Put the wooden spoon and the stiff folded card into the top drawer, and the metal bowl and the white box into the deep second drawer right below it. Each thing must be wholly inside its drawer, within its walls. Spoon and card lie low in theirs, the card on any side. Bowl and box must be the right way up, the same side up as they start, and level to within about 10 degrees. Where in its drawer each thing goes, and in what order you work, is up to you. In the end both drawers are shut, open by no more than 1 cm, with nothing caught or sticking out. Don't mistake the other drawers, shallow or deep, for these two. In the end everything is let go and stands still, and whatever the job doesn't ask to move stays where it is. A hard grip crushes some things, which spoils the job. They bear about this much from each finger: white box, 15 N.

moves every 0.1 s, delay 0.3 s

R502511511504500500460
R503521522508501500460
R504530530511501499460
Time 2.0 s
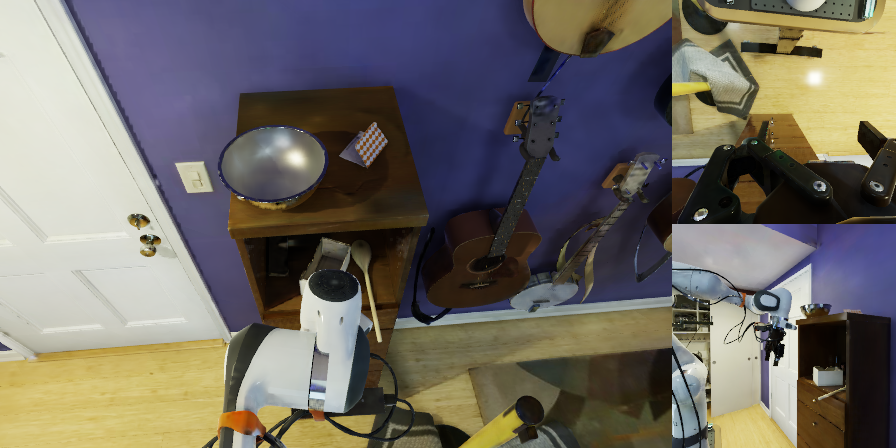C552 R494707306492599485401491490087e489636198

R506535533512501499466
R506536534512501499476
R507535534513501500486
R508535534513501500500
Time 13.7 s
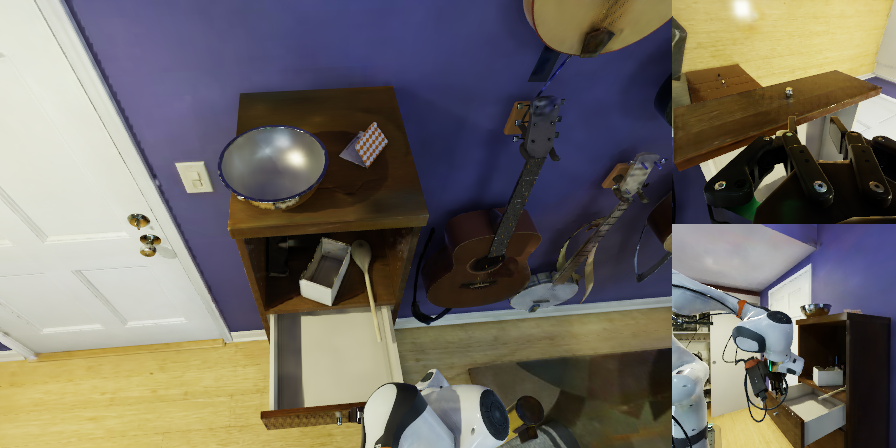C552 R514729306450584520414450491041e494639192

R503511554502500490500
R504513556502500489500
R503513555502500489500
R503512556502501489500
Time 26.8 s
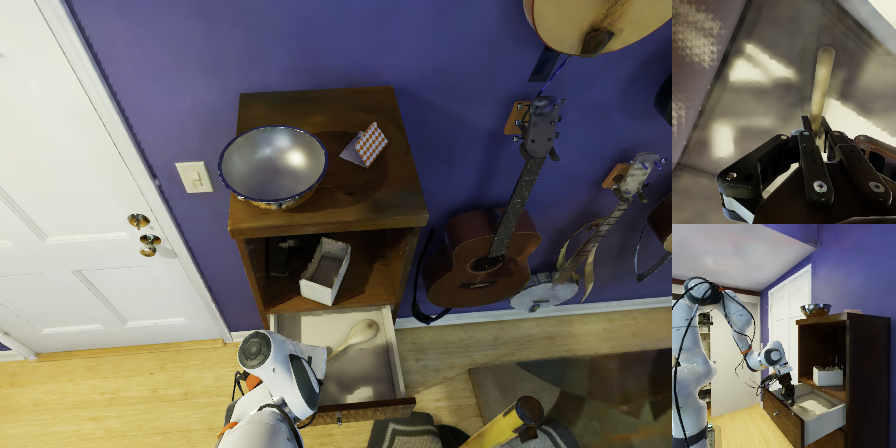C552 R488765340527594522436500577011e479632236

hold
hold
hold
hold
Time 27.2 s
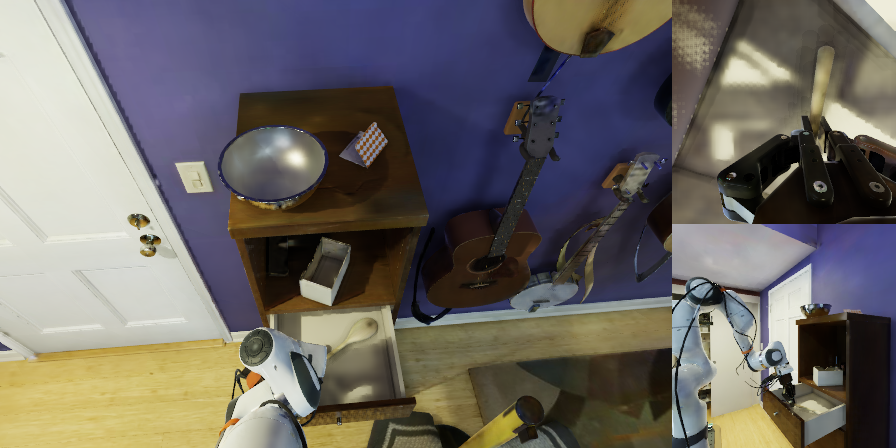C552 R487765341526594522436500577011e479632237

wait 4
R500499498500500500519
R500499498500500500519
R500499498500500500519
R500499498500500500510
hold
hold
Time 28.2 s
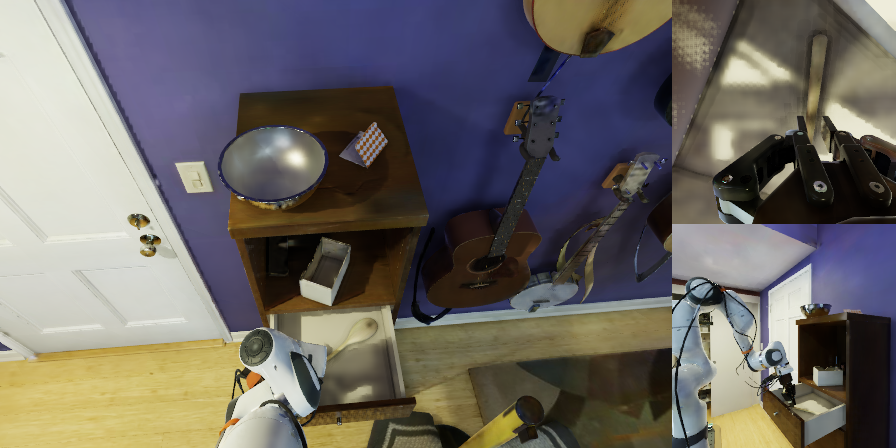C552 R487765341526594522436500577024e479632237

hold
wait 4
R500476500
R499452500
R501431499
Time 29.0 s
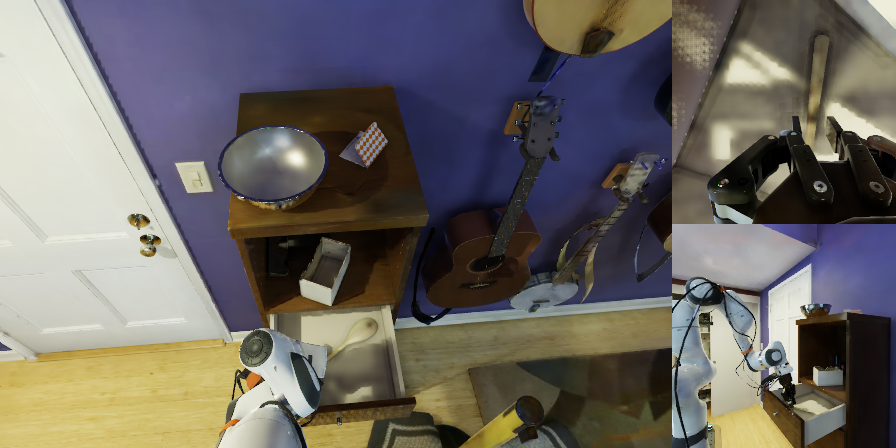C552 R488765341526594522436500577030e479632236

R501418498500498497500
R504414497500496496540
R508416497500494496540
R514420498500490495539
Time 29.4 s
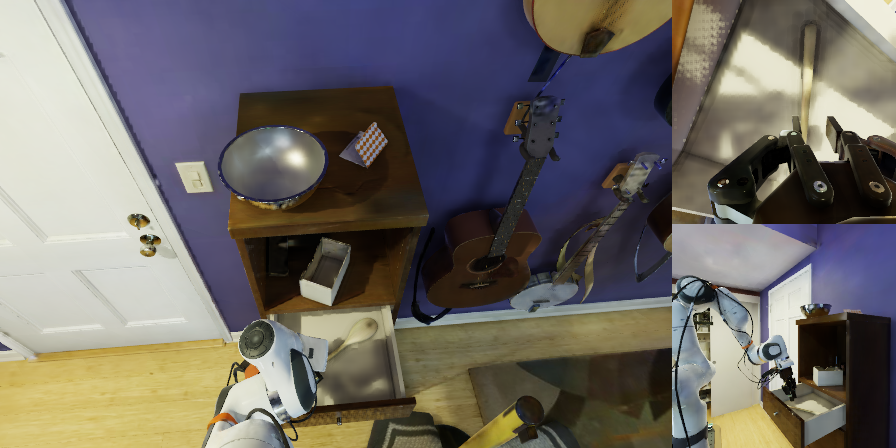C552 R488754342524594523437498577030e476632227

R519423499500486495529
R522426500501484494520
R523427501501483494510
R523427502501483493500
